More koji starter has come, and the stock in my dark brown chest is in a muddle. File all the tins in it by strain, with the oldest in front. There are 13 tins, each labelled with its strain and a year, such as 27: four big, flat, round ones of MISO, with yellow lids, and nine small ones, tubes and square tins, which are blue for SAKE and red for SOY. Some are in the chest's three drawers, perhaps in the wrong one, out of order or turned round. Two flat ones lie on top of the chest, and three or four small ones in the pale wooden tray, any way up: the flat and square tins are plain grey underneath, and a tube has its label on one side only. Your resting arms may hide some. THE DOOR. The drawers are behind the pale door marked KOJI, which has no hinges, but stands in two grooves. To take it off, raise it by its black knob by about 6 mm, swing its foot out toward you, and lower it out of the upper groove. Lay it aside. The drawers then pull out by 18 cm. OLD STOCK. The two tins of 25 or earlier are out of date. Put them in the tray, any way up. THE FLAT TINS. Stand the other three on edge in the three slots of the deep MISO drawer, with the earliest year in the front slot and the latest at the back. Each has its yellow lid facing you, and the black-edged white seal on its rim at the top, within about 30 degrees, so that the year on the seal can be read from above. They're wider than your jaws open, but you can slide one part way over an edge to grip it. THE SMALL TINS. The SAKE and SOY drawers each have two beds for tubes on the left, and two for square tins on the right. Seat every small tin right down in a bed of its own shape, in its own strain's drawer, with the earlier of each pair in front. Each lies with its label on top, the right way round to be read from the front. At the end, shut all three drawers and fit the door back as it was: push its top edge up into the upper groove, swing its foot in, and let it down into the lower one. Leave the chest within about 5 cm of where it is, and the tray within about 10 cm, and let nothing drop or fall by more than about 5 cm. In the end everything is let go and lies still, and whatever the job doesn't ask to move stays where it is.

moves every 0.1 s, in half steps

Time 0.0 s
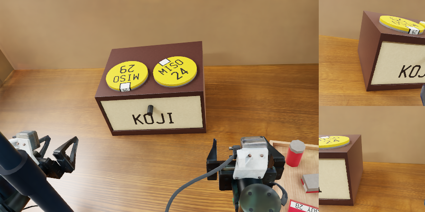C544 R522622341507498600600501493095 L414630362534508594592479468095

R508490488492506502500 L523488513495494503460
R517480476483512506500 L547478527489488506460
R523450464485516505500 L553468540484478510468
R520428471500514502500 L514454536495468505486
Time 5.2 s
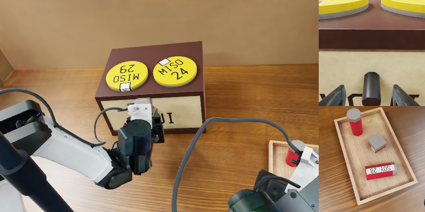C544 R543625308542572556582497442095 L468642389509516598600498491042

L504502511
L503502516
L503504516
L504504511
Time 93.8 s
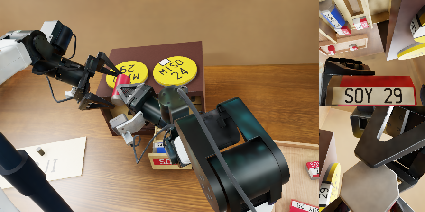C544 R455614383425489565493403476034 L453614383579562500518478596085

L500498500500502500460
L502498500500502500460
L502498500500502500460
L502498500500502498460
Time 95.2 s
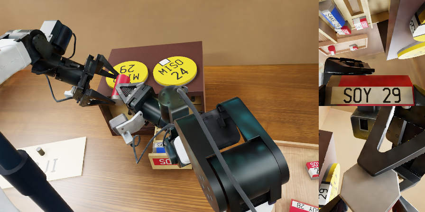C544 R455613383425489565494403476050 L453613383579562499519478596075

R500502500500500500524
L499502506
L497504507
L497502507
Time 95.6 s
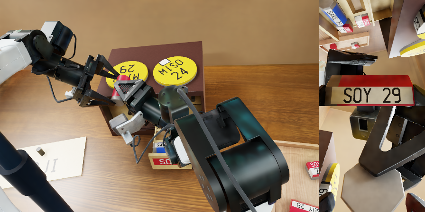C544 R455613383425489565494403476062 L454613383579561498519478596075

R523506481 L489494504501498504490
R547510461498500500500 L478484505506500507490
R566518443494500501500 L470478502508502509490
R559506451 L473484506509502506490
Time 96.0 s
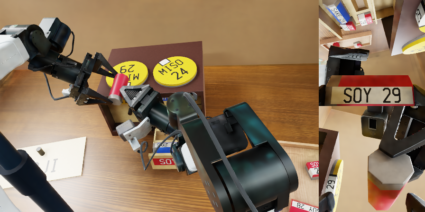C544 R460615378425488565494403475062 L452610382578562496521478595075

R556510455481506508500 L485496507519506514490
R556516455466510515500 L500510502525514523490
R561516458458516523500 L510518498533518532490
R560514467457520528500 L517524494536522535490
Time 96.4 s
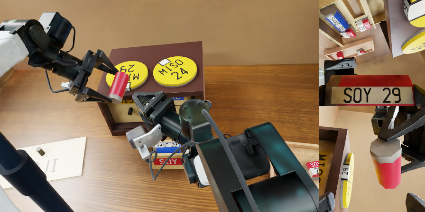C544 R467616372427494569498401489062 L454610381573568499530469590075

R558520473453524528500 L515528495538522537490
R561522477451526531500 L513526501542522536490
R561520479454528532500 L511524502542522536490
R561520479454530532500 L508524500543522538490
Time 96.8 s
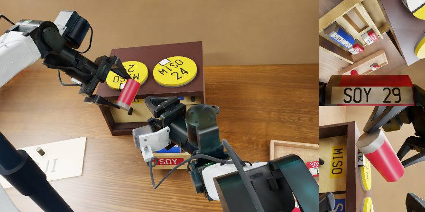C544 R474619368435503576510401512062 L459615380562578502548460578075

R561524479454532534500 L508526500545520538490
R563522478458532533500 L508526500545520538490
R563526478458534535500 L502530498543520540490
R562528476458534535500 L497534495541520540490
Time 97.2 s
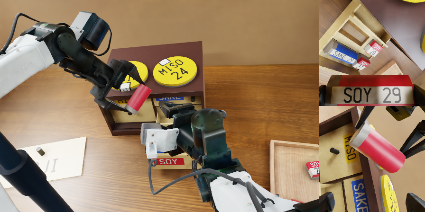C544 R481621365444511582527409530062 L465619379551585511564454562075

R561526477459534537500 L497534497543520540490
R561526477461536537500 L497532497543520540490
R561528477461536537500 L495530497543518540490
R561530477463538537500 L494530499545518539490
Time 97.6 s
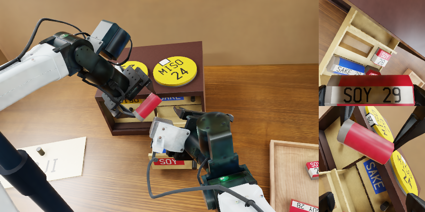C544 R488623361455521587545421542062 L470625377540589521578455544075

R561530477463538538500 L494532499545518539490
R558530475465538538500 L492530500545518539490
R558530475468540540500 L492528500545520539490
R556528476468540540500 L490530502548518541490
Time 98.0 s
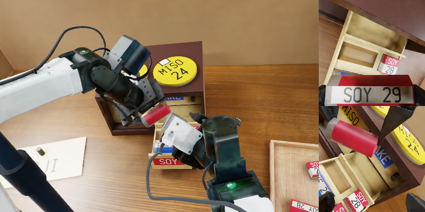C544 R495626357465530589564439546062 L474631376531589534589460524075

R557528478468542540500 L492532502548518541490
R557526478469542539500 L490534502546518541490
R557516480475542538500 L491538504546518543490
R555510480478544539500 L491544506544518544490
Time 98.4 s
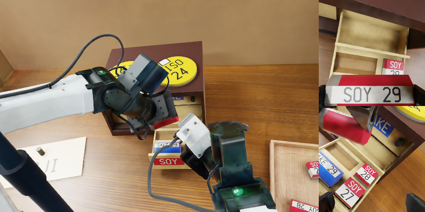C544 R502632353475541588581459542062 L479635374525583549595469504075

R552504483481542537500 L488556509540516543490
R546498486485538534500 L482564512535512542490
R541492491490534529500 L478560513530508537490
R535492493493530524500 L474550514523504530490
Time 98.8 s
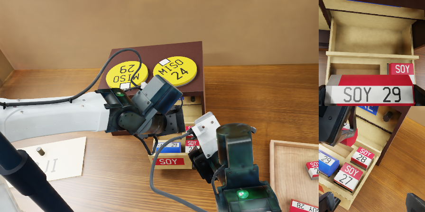C544 R507634350483548586592476532062 L482643375520578559598481492075

R529492494494526520500 L471540516515500523490
R527492494495522515500 L471534516512496518490
R525488495497520513500 L470532514509496514490
R523488495499518513500 L468532515507494515490
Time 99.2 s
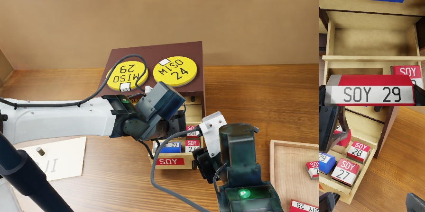C544 R509635349487551585595484525062 L482646376519576561598484489075

R522488495500516510500 L468532513507494515490
R522490495500516510500 L470532514507494513490
R520492496500514508500 L468530515507494513490
R518490496499512506500 L466524513505494513490
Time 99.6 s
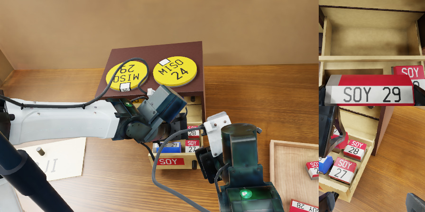C544 R511636349488552584597488521062 L483649377519576562598485488075

R514488497501510504500 L466520511505492513490
R512486499503508503500 L466516511504492511490
R512488499503508503500 L466516511504492511490
R512488499503508503500 L466514511506492511490
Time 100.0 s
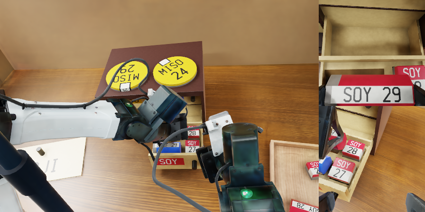C544 R512635349489552585597489519062 L482650377519576562598486488075

R510490500502506502500 L466514511506492511490
R506494499 L473510510506494509490
L483504508505496505490
L491500506
